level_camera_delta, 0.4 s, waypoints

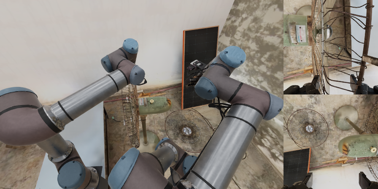R 293 491 515, -3 88 47, -100 -2 -3, 88. L -120 543 672, -20 91 36, -98 -17 -10, 62. Camera 1294, -2 73 68, 100 3 0

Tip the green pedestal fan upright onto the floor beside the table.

L526501501501499504459
